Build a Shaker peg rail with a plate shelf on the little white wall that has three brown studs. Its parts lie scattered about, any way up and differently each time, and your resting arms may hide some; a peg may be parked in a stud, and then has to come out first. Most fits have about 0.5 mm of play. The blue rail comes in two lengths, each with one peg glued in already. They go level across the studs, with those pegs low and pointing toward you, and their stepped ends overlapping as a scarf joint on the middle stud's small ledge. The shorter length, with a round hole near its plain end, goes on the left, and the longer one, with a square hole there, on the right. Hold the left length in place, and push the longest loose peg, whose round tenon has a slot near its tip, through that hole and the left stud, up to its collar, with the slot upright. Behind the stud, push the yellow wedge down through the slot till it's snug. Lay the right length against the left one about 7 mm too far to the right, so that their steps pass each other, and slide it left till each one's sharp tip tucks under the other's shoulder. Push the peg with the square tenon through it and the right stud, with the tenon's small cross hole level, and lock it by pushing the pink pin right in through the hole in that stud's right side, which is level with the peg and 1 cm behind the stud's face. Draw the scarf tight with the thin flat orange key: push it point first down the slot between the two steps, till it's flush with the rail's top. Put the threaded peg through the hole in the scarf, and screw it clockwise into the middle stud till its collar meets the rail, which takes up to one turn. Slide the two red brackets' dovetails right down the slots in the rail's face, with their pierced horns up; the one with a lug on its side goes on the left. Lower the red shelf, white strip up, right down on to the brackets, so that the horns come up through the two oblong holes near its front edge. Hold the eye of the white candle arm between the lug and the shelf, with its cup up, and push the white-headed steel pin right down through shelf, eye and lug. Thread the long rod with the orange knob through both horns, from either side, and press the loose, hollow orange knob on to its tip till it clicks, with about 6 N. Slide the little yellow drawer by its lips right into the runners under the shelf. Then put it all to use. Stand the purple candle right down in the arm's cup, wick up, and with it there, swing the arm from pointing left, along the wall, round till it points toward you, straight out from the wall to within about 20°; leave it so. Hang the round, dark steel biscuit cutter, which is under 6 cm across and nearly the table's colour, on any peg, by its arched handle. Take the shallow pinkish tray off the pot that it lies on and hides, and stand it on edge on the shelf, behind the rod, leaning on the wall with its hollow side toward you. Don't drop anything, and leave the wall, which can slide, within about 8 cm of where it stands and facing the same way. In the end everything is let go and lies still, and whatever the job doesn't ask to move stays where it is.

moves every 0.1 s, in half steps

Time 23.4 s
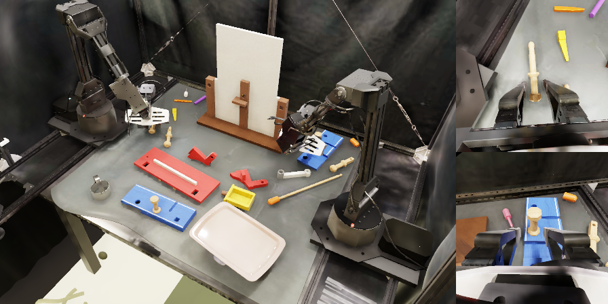C543 R572698481556548568422502563032 L427708515501580560600500498033

L495510506
L496506504
L497504503
L497504503
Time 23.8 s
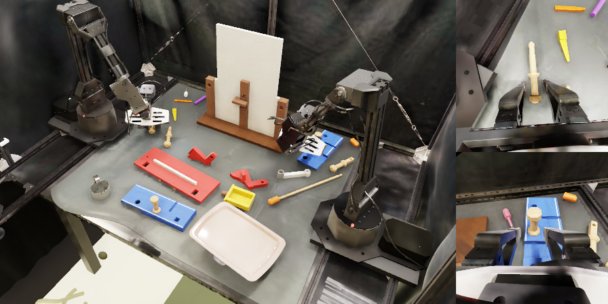C543 R572698481556548568422502563032 L427709515501580560600500498033

L496504502
L496502502
hold
hold
hold
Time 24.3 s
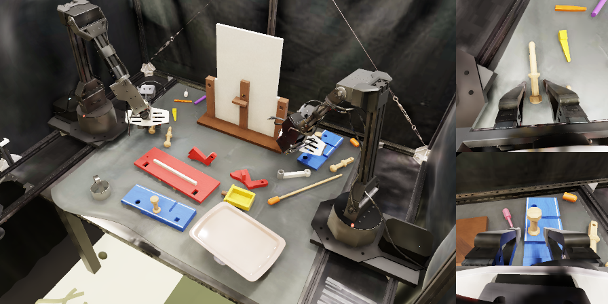C543 R572698481556548568422502563032 L427709515501580560600500498033

L500500500501500501468
L500500500501500501468
L500500500500500500481
L499500499500500500489
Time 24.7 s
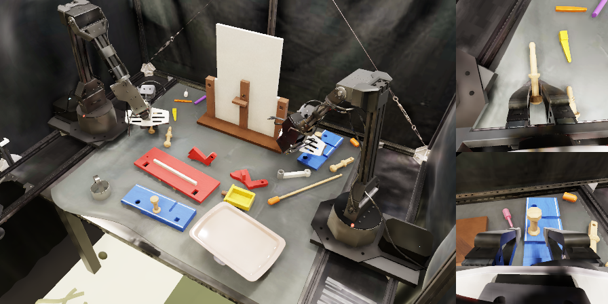C543 R572698481556548568422502563032 L427709516500579561600501498012

L501500499500500500489
L501500499500500500489
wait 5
L500490500
L497478503500500503490
L500466500
L506456497
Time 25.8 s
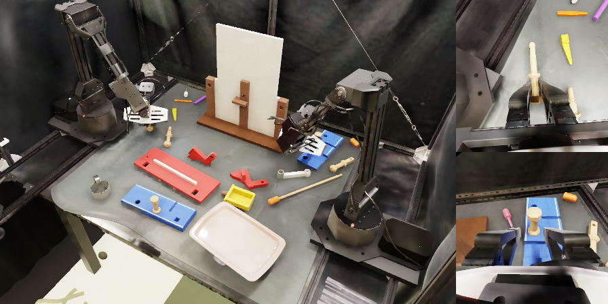C543 R572698481556548568422502563032 L425706516498579561600504498013

L510460495
L511464494497500494490
L510478495
L510486495
